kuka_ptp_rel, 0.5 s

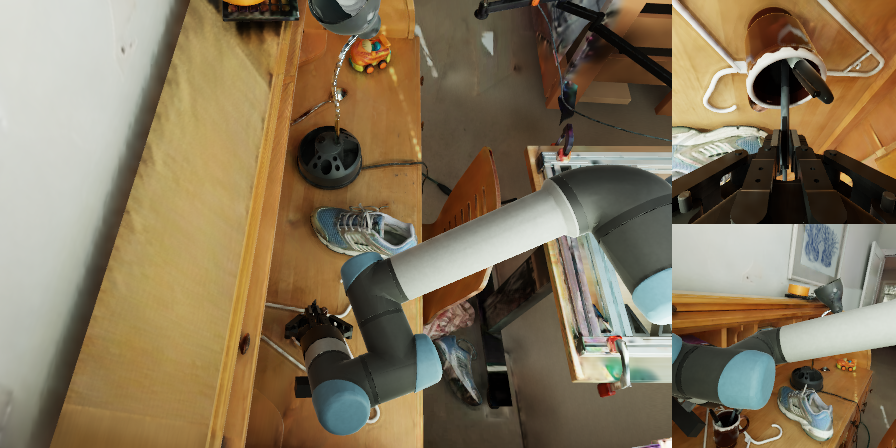R joints -157 -37 58 -107 -134 -68, 747 273 138, 23 -66 -72, 97 11 21, 8. Camera 690 519 1049, 3 -44 -90, -100 -7 1

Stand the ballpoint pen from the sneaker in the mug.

PTP_REL {A1 0.09, A2 0.38, A3 0.42, A4 -1.38, A5 0.03, A6 -0.49}
GRIP(28.2)
